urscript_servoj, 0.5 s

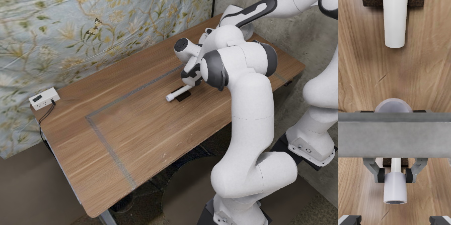R joints -45 32 48 -121 10 142 -54, 579 -174 153, 0 49 -87, 100 0 0, 60. L joints -27 37 -2 -104 -50 146 -32, 579 -105 108, 0 -50 -86, 100 0 0, 33. Camera -57 622 1035, 45 -37 -81, -63 -78 0
servoj([-0.7841, 0.5564, 0.8378, -2.1075, 0.1771, 2.4795, -0.9477]) # right
rq_move(58) # right
servoj([-0.4712, 0.6402, -0.0266, -1.8199, -0.8673, 2.5475, -0.5619]) # left
rq_move(147) # left

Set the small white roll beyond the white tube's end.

servoj([-0.7811, 0.5731, 0.8373, -2.0935, 0.1699, 2.4801, -0.9455]) # right
rq_move(59) # right
servoj([-0.4811, 0.6491, -0.0145, -1.8035, -0.8637, 2.5344, -0.5717]) # left
rq_move(255) # left
